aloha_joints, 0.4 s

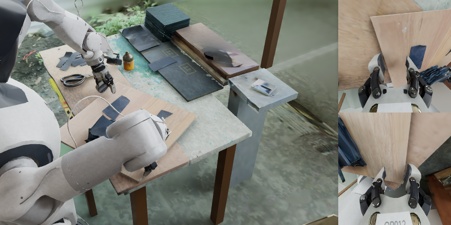R joints 30 -74 -55 -104 64 14 28, 380 -40 21, 5 31 -95, 43 -86 -26, 52. L joints -30 -57 97 -81 -89 -15 -36, 449 414 26, 19 -26 -95, 39 -87 31, 58. Camera 25 -836 1035, 38 65 -66, 86 -50 0
[-0.531, -1.002, 1.691, -1.408, -1.556, -0.258, -0.624, 0.46, 0.527, -1.296, -0.961, -1.808, 1.114, 0.238, 0.487, 0.41]

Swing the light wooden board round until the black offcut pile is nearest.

[-0.469, -1.025, 1.645, -1.311, -1.539, -0.308, -0.665, 0.44, 0.527, -1.300, -0.929, -1.851, 1.187, 0.309, 0.444, 0.40]
